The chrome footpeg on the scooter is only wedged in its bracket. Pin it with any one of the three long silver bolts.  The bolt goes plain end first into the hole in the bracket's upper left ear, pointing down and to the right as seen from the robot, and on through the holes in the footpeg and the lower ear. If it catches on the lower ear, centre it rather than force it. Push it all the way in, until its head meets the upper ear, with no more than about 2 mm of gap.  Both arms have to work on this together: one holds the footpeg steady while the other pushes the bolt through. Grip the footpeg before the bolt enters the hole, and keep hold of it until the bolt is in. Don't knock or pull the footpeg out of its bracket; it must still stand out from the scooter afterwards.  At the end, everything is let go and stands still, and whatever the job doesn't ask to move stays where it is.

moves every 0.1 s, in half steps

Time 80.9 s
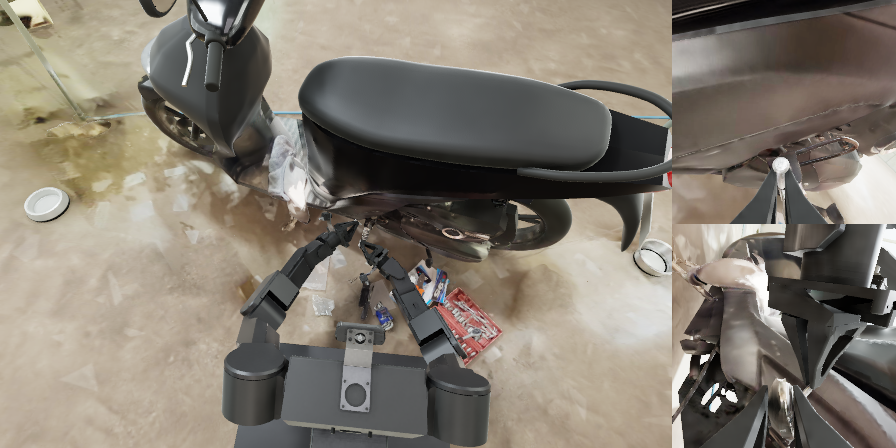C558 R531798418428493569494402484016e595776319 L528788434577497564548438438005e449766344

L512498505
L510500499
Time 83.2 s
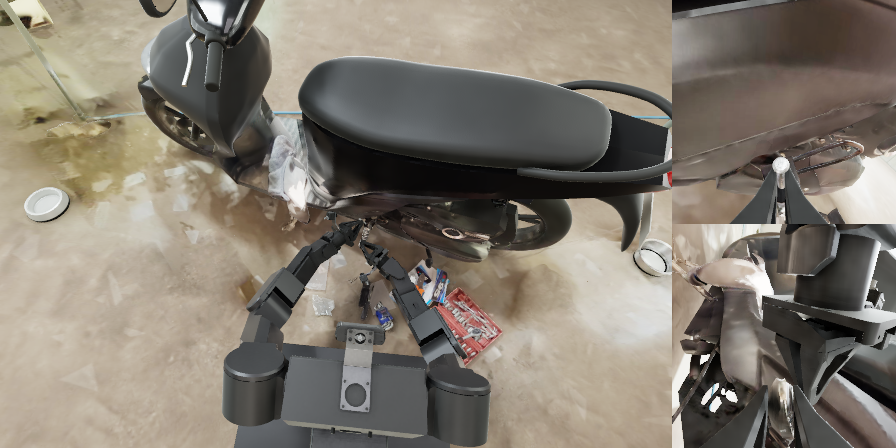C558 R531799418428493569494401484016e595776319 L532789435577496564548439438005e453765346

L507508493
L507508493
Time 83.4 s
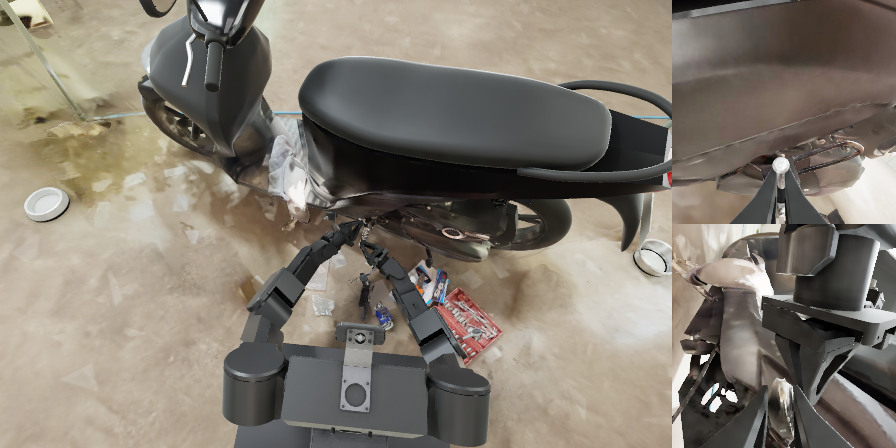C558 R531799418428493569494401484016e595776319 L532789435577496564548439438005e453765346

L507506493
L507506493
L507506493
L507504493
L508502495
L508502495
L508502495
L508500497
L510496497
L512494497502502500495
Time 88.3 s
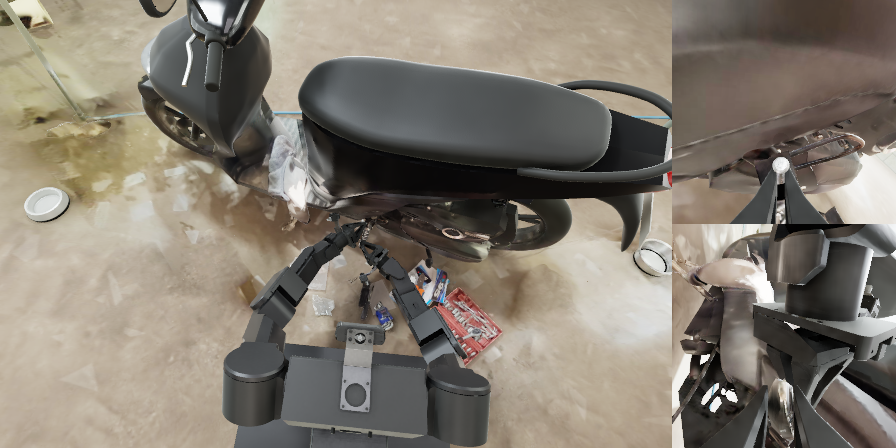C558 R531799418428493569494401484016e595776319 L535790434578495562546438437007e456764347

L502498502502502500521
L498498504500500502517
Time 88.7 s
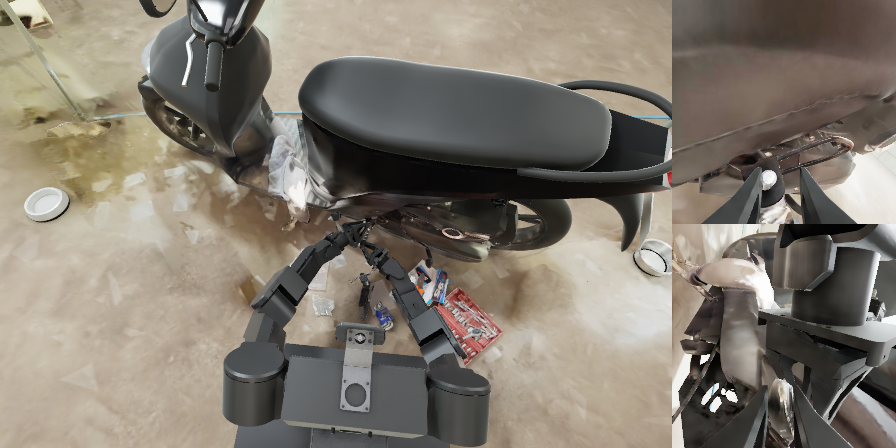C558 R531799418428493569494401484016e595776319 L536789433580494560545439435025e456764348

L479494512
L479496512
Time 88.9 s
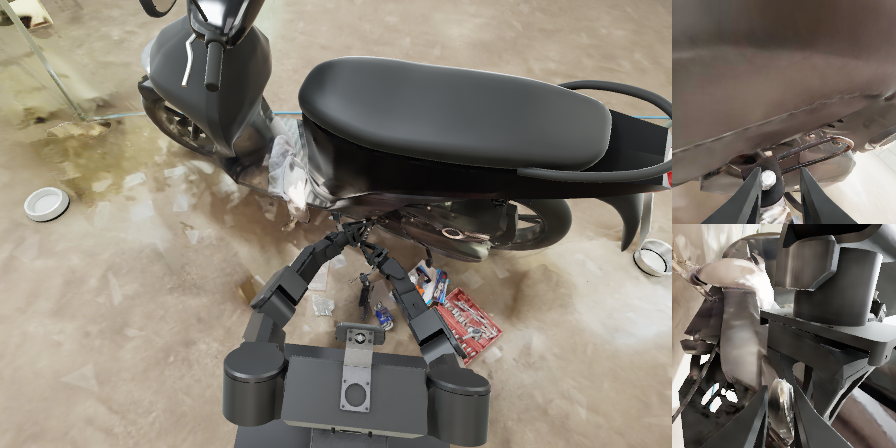C558 R531799418428493569494401484016e595776319 L536789433580495560545439435025e456764348

L479496512
L477498512500494500500
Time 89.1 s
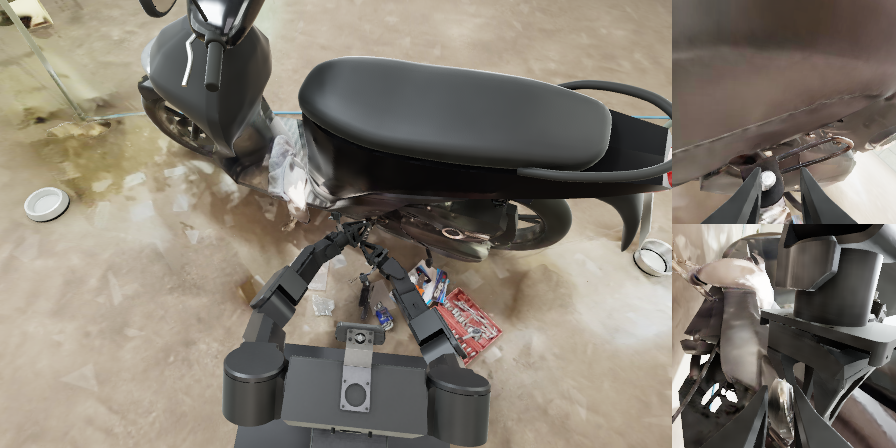C558 R531799418428493569494401484016e595776319 L537789433580495560545439435025e456764348

L477498512500494500500
L477498512
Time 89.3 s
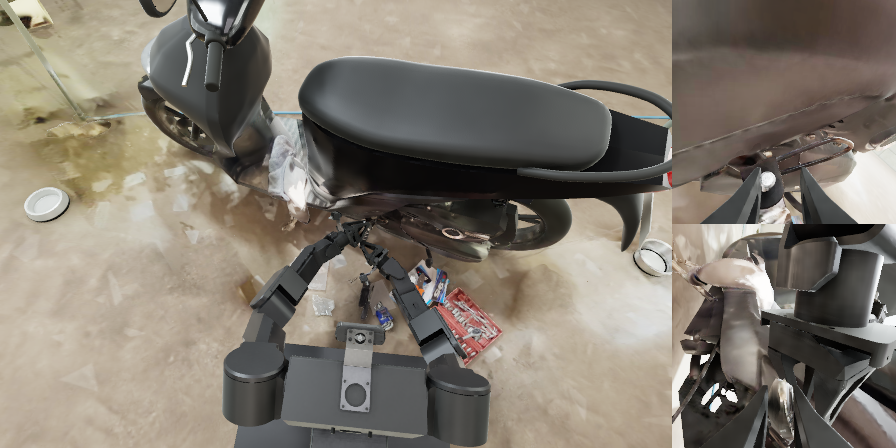C558 R531799418428493569494401484016e595776319 L537789433580495560545439435025e456764348

L477496512
L483498509
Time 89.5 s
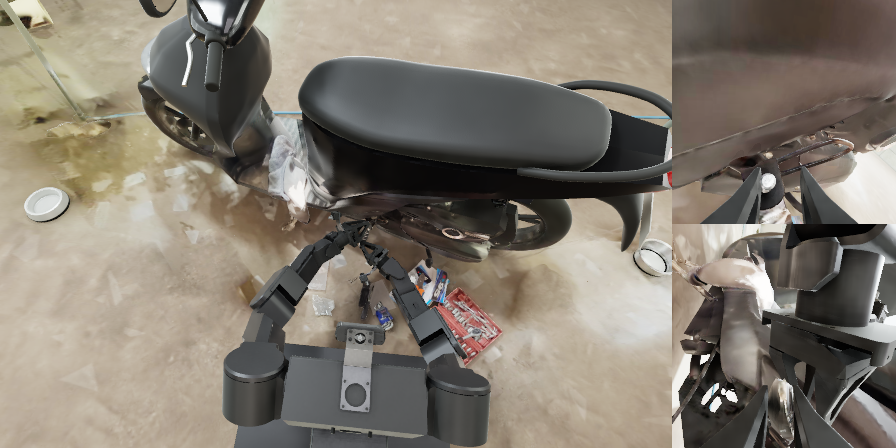C558 R531799418428493569494401484016e595776319 L536788434580495560545439435025e455764348

L485500507
L489502507
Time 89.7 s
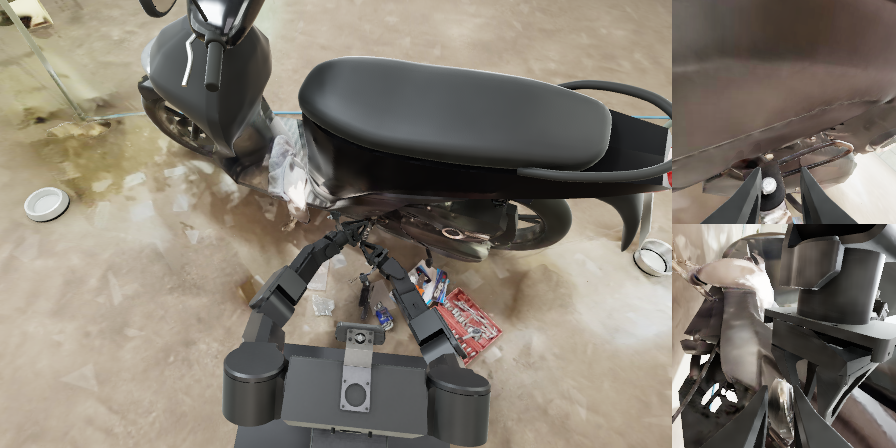C558 R531799418428493569494401484016e595776319 L536788434580495560545439435025e455764348

L490502505
L492502503
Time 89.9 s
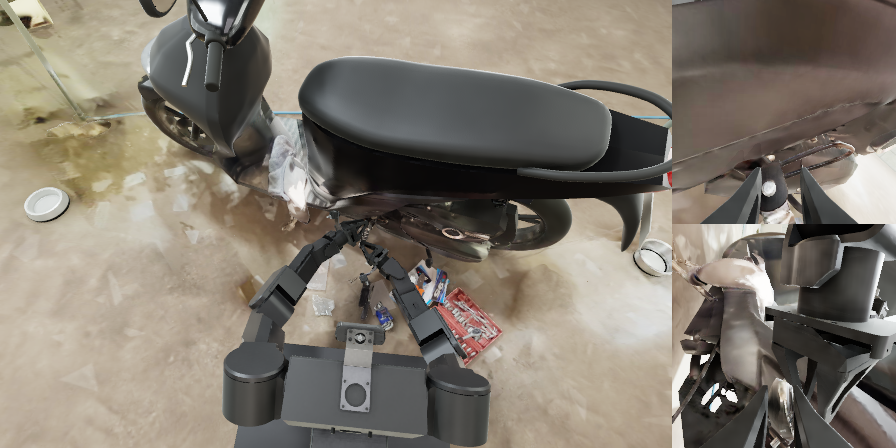C558 R531799418428493569494401484016e595776319 L535788434579495561546439435025e455764348

L496502502
hold
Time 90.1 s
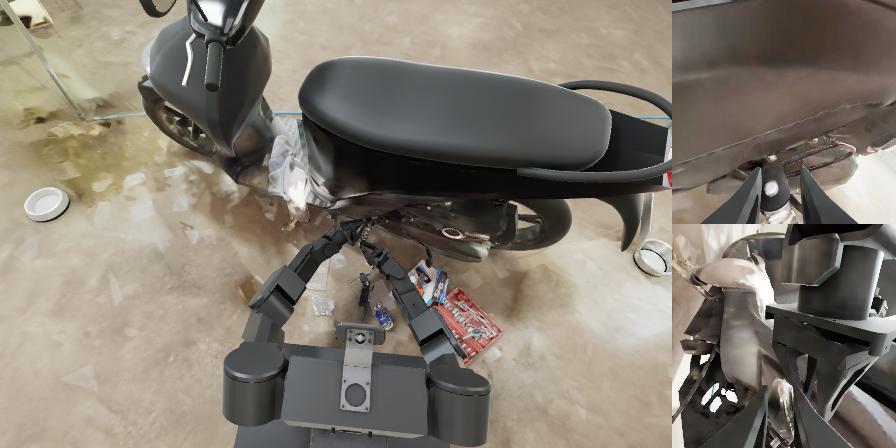C558 R531799418428493569494401484016e595776319 L535788434579495561546439435025e454764348

hold
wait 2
L502504502500500500481
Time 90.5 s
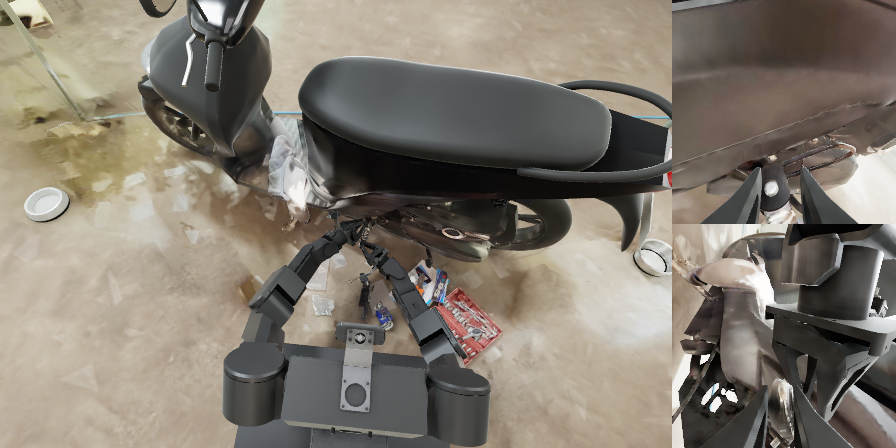C558 R531799418428493569494401484016e595776319 L535788434579495561546439435020e454764348

L504504502500500500481
L504510500498500500491
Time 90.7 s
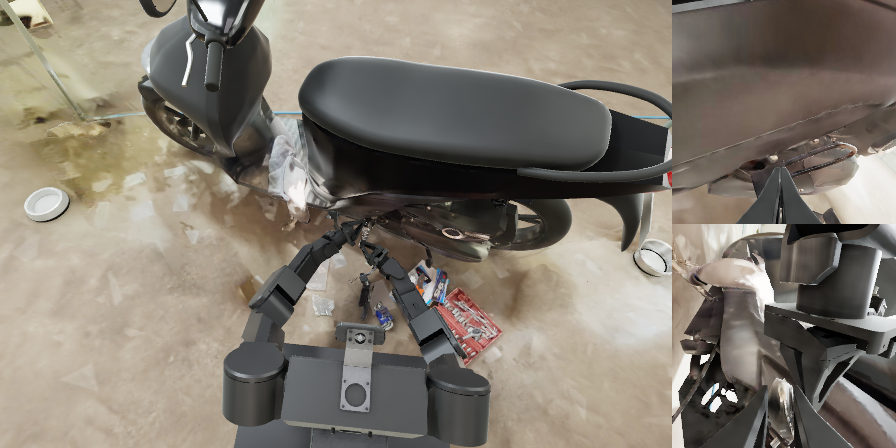C558 R531799418428493569494401484016e595776319 L534788435579495561546439436001e454764348

L510510499500500500505
L514508497
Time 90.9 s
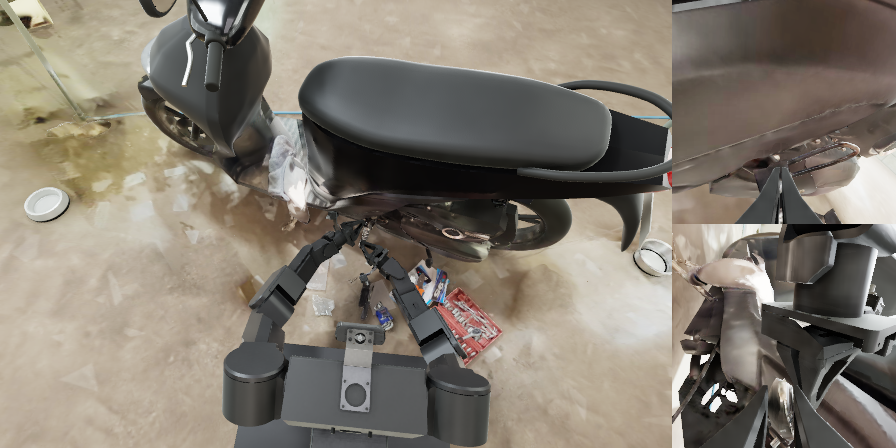C558 R531799418428493569494401484016e595776319 L534789435578494562546438436002e455764348

L518510495
L518508495
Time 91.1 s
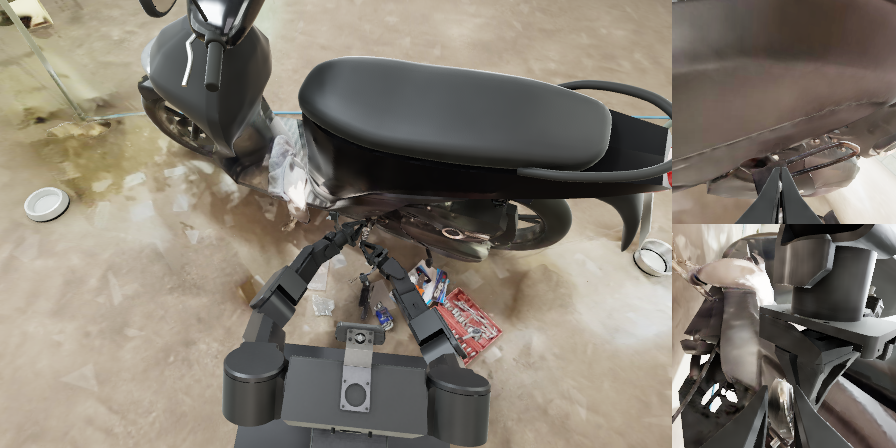C558 R531799418428493569494401484016e595776319 L535789435578494562546438436002e456764348

L516510495
L518510495
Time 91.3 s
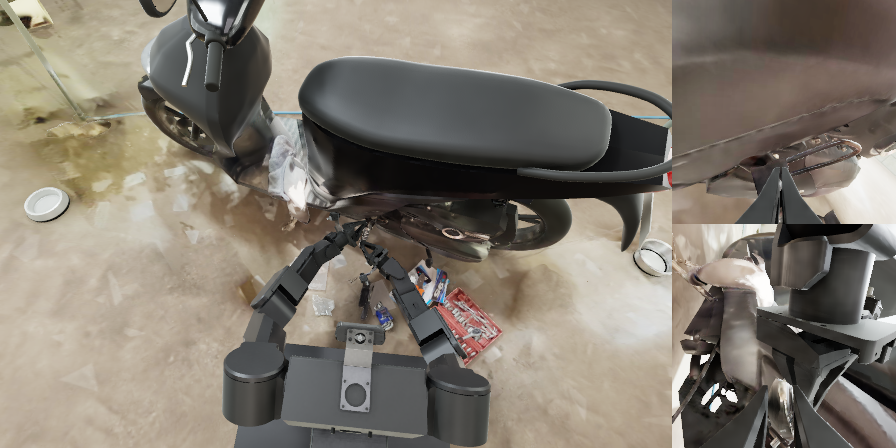C558 R531799418428493569494401484016e595776319 L535789434578494562546438436002e456764348

L518510495
L519512492
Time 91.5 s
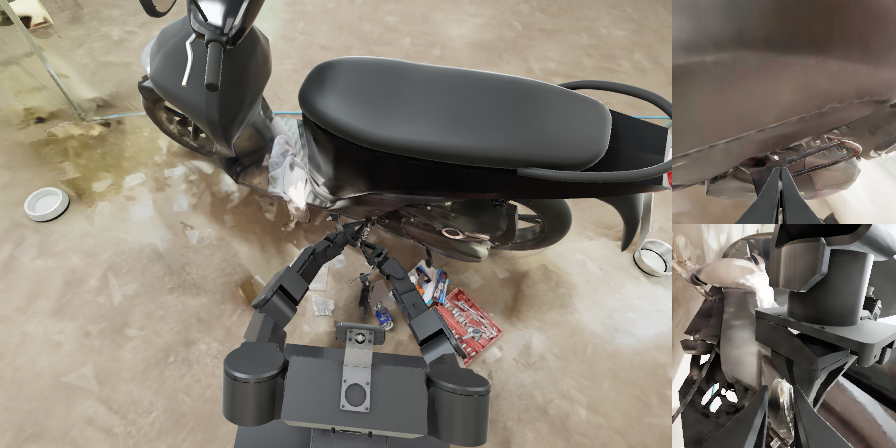C558 R531799418428493569494401484016e595776319 L535789435577493563546438436002e457764348

L521514492
L521514490
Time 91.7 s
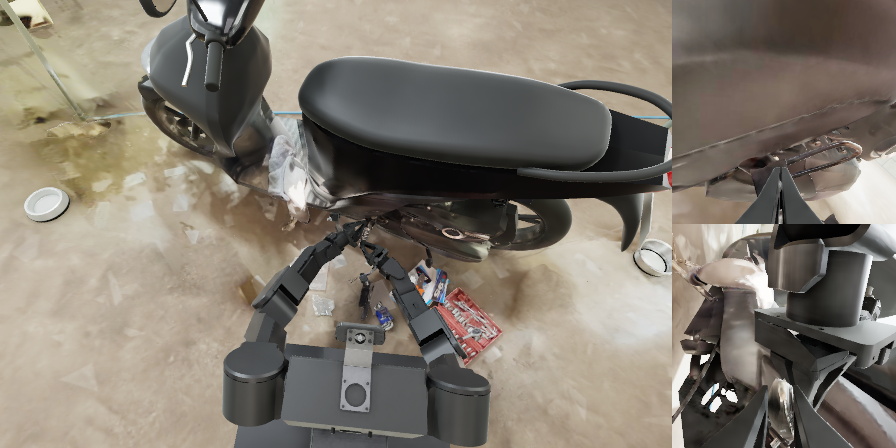C558 R531799418428493569494401484016e595776319 L536789435577492563546438436002e457764348

L521512490498504504500
L500500500500500500500
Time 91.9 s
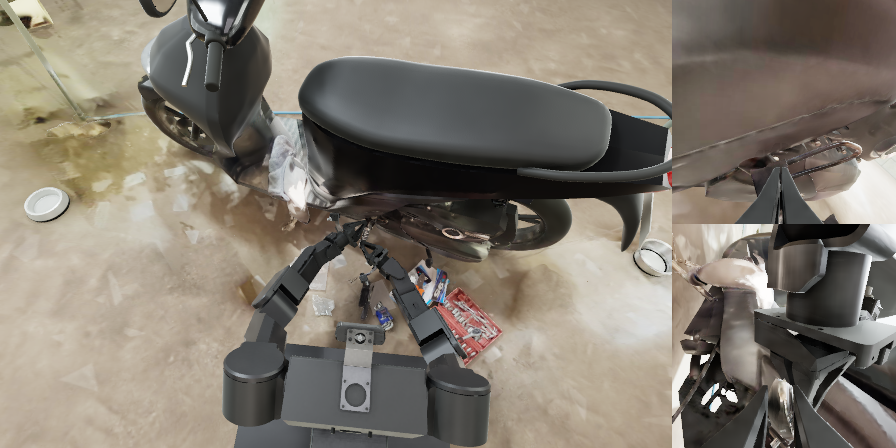C558 R531799418428493569494401484016e595776319 L536789435577492563546438436002e457764348

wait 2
L504502498
R500500500500500500535 L490492495500502502540
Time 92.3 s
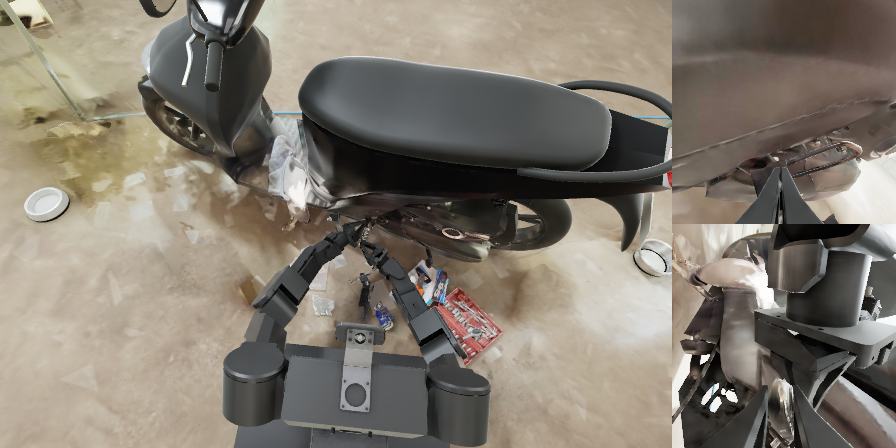C558 R531798418428493569494401484020e595776319 L536789435578493563546438436008e457764348

R500500500500500500535 L473484492500500500540
R504502498500500500525 L459482485502500500535
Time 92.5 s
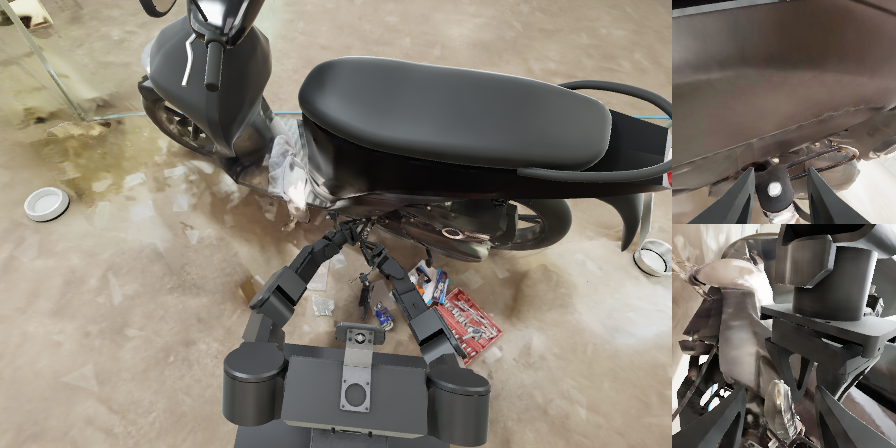C558 R531798418428493569494402484046e595776319 L533788434578493563546439436039e454764347

R508504495500500500506 L456490475502500500516
R520504480 L464492471502500498506
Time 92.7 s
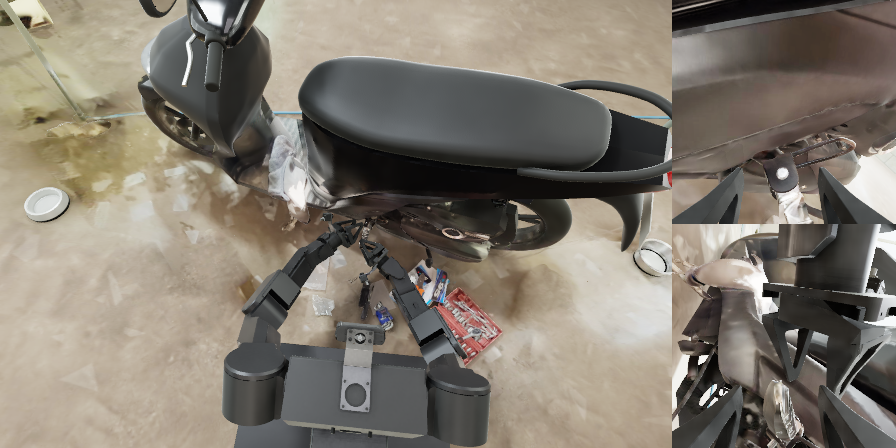C558 R531797418428492569494402483049e595776319 L528788432577494563547439437049e449766344

R534504469 L474490470
R541512467 L482492475
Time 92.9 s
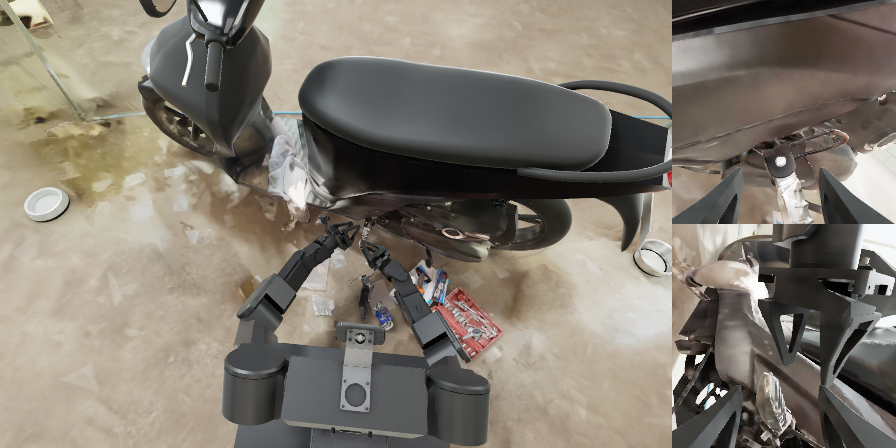C558 R533797414428492569494402482049e598777316 L526788430577494563547439436049e446768341

R538516473 L484494481
R529504482 L485494487
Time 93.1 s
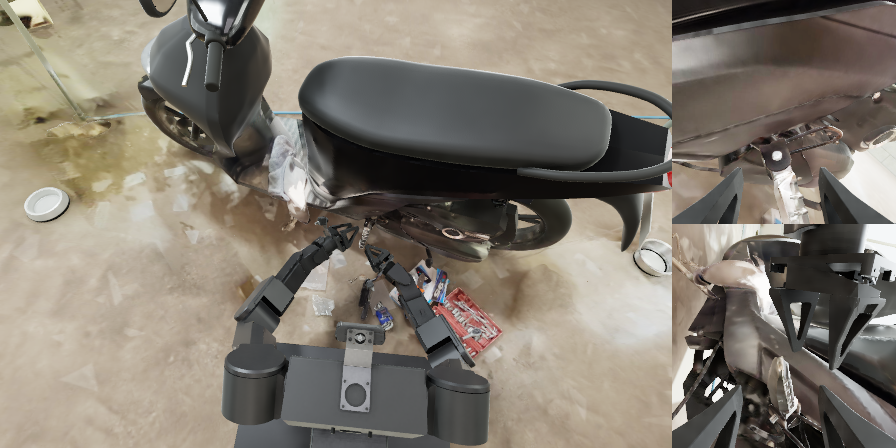C558 R536798412428492569494402483049e600777314 L525787429577493563546439436049e444768340

R525502484 L487498489
R525506486 L489498489
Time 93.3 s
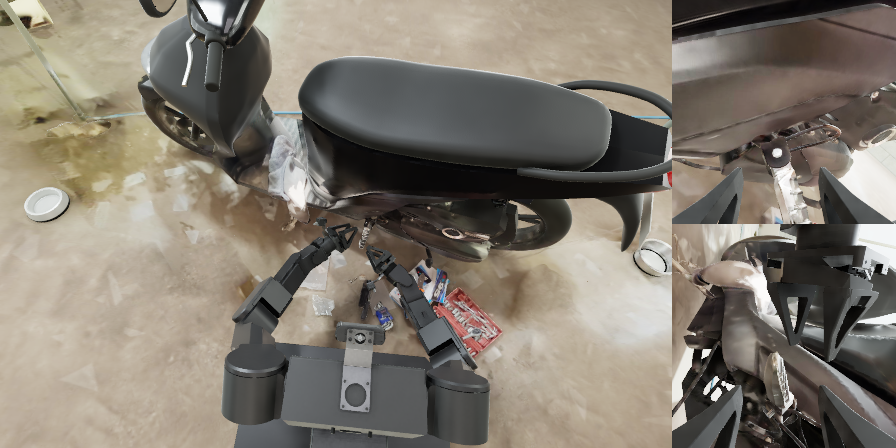C558 R537798411428492569494402482049e601777312 L524787428577493563546439436049e443769339

R525508486 L491500491
R523506486 L489498491
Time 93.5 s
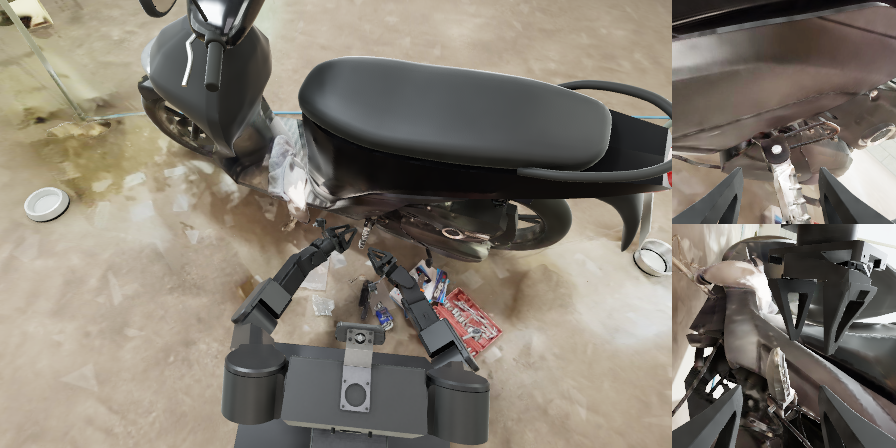C558 R538798409428492569494402482049e603778311 L523788427577493563546439436049e442769338

R523506488 L489498491
R523508488 L489498491
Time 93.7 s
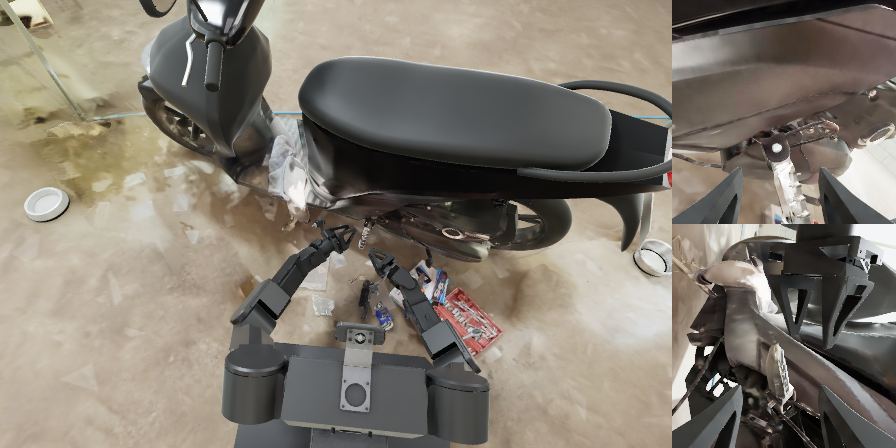C558 R539798409428492569494402482049e604778310 L523788427577493563546439436049e441769338

R517506493 L491500493
R514506497 L496498496
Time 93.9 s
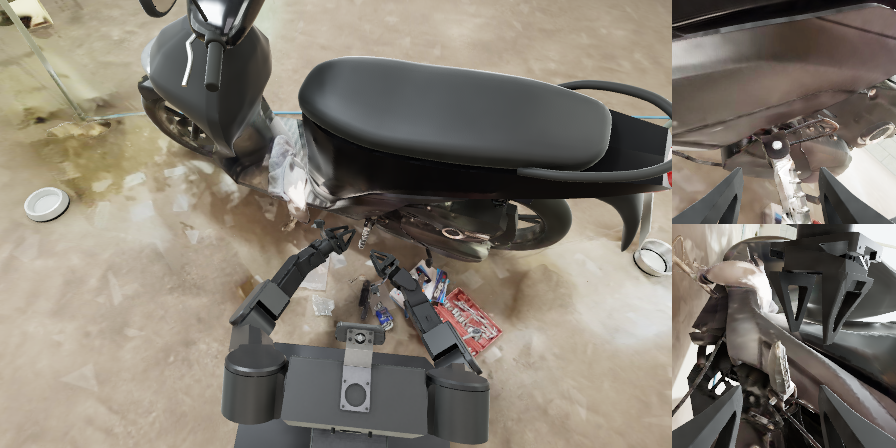C558 R540799408428492569494402483049e604778309 L522788426577493563546439436049e441769337

R512504499 L496496498
R512504499 L496496498
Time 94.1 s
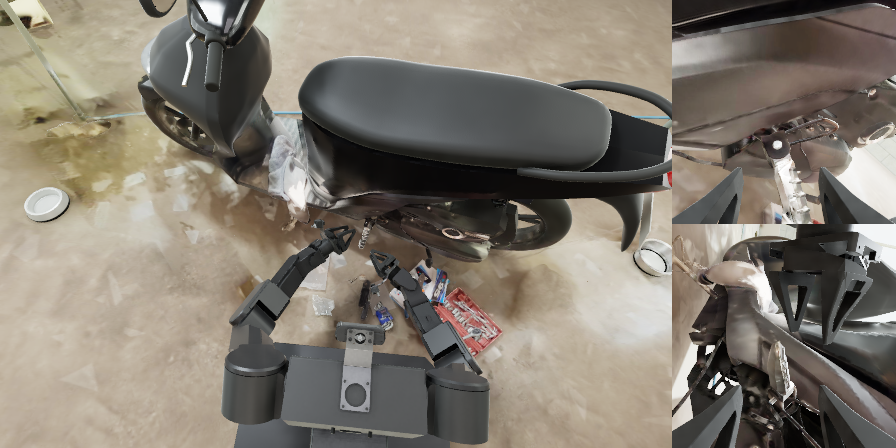C558 R540799408428492569494402483049e604778309 L522788426577493563546439436049e441769337

R512504499 L496496498
R512504499
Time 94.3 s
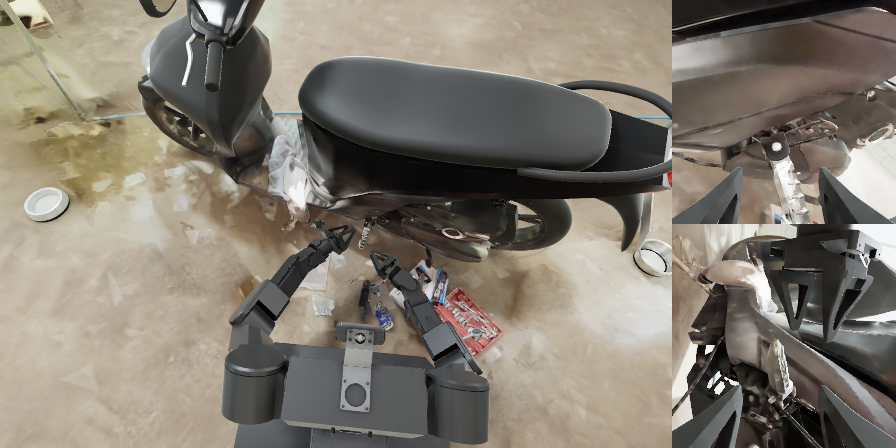C558 R540798408428492569494402483049e604778309 L522787426577493563546439436049e441769337

R510506499
R504504500
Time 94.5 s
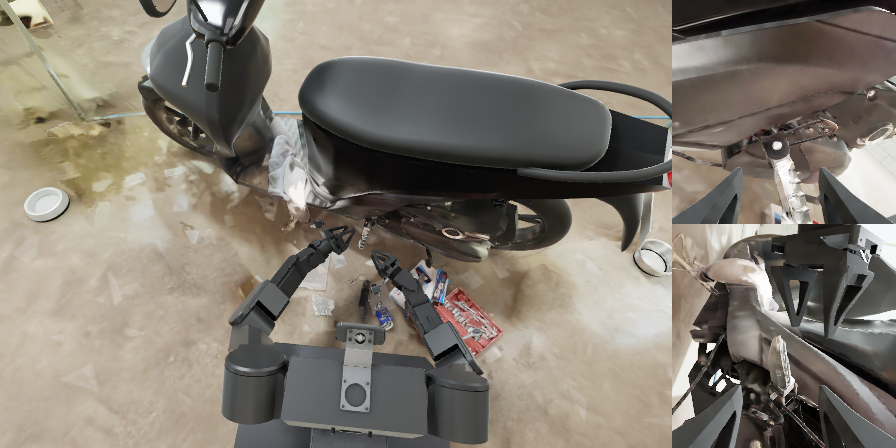C558 R541799408428492569494402483049e605778309 L522788426577493563546439436049e441769337

R502504500
hold
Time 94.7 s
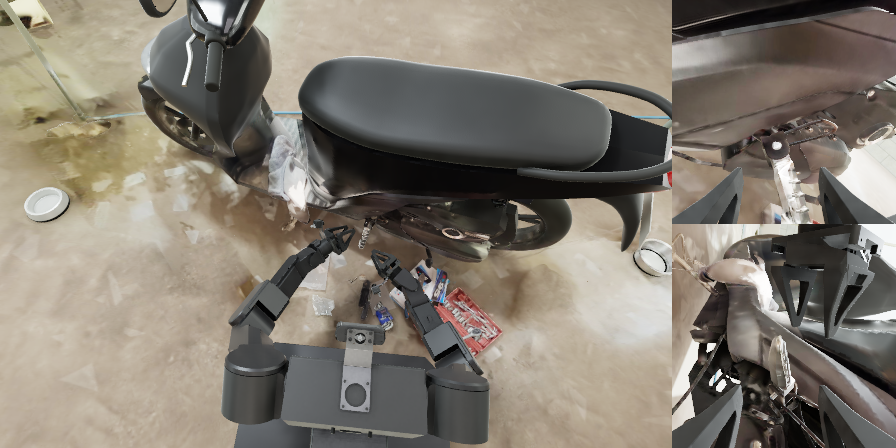C558 R541799408428492569494402483049e605778309 L522787426577493563546439436049e441770337

hold
hold
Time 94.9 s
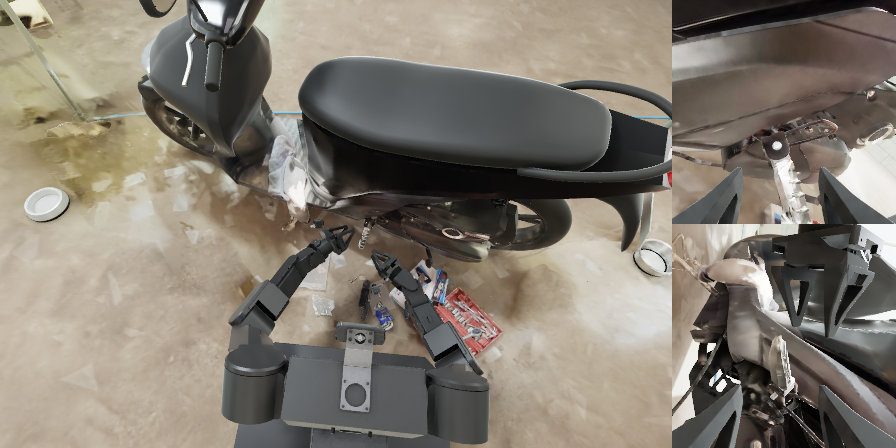C558 R541799408428492569494402483049e605778309 L522787426577493563546439436049e441769337

hold
hold
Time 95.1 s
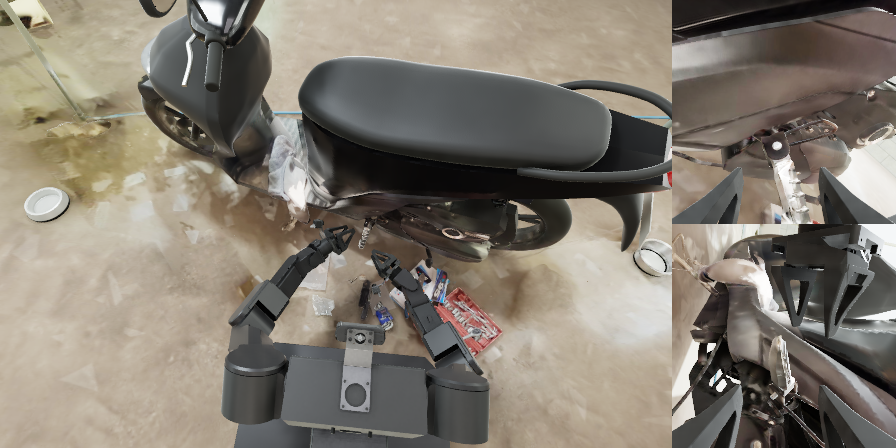C558 R541799408428492569494402483049e605778309 L522787426577493563546439436049e441769337

hold
hold
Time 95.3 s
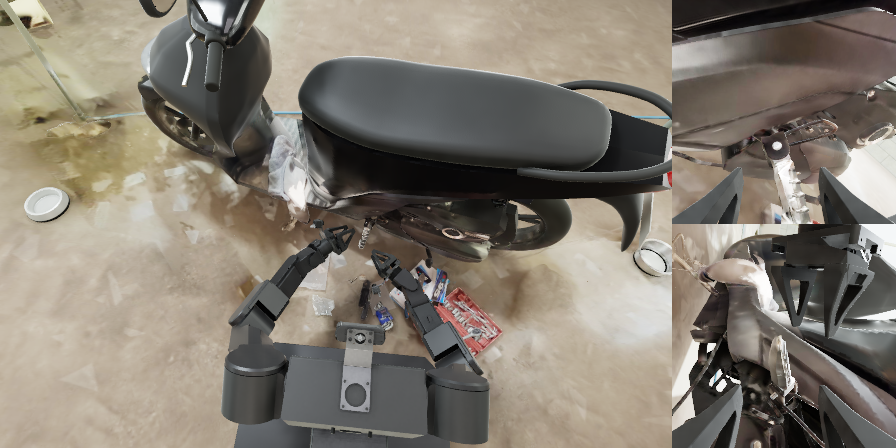C558 R541799408428492569494402483049e605778309 L522787426577493563546439436049e441769337

hold
hold
